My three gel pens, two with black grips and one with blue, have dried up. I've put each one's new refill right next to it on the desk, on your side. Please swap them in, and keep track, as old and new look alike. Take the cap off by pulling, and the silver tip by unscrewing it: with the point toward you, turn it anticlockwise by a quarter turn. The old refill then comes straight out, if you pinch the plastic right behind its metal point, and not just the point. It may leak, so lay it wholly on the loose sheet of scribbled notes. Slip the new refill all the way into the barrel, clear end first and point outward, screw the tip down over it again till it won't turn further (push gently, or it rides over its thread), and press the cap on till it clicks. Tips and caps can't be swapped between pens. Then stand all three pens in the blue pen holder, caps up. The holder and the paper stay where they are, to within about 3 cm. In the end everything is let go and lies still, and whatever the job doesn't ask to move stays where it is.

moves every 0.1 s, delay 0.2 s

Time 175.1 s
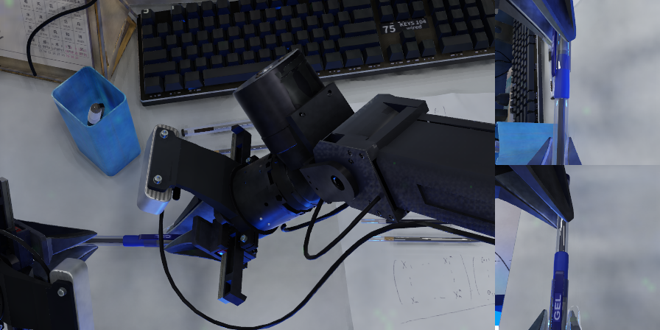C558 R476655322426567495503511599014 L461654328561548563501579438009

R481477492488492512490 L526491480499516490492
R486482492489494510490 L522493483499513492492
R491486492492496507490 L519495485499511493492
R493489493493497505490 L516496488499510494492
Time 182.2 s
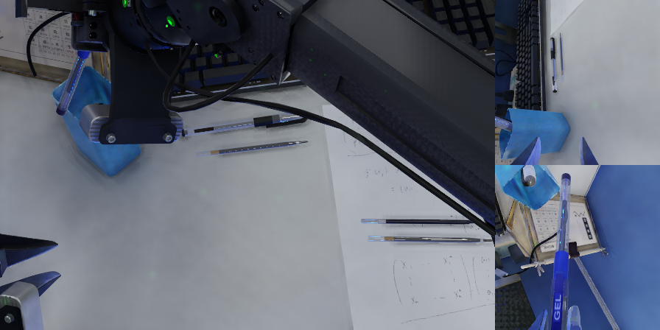C558 R466615355444562556417455467014 L455648321563548561501578438025

R496494509519495490490
R497494509518496489490
R497489508519496490490
R497489508519496490490
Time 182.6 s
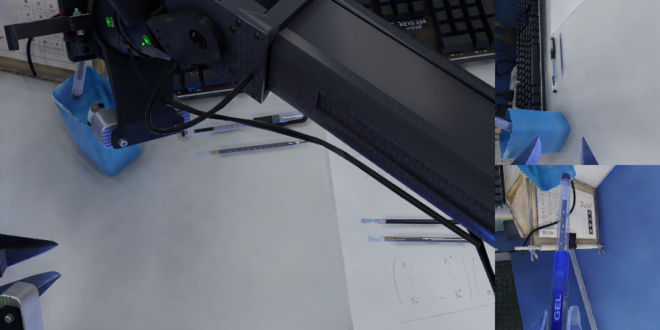C558 R464616358447558562416474453014 L455648321563548561501578438025

R498492506513498493490
R500491504507500498490
R501492503504501500490
R501493503503502501490
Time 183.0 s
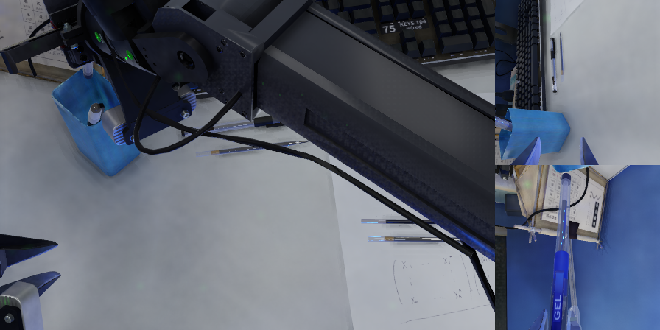C558 R463614359449553568417491445014 L455648321563548561501578438025

R501493502503502501490
R501492502503502501490
R501493501
R500496501
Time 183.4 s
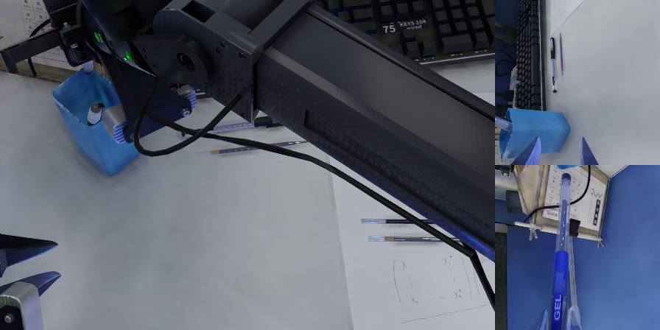C558 R463614360450552569417492445014 L455648321563548561501578438025

R500498501
hold
hold
hold
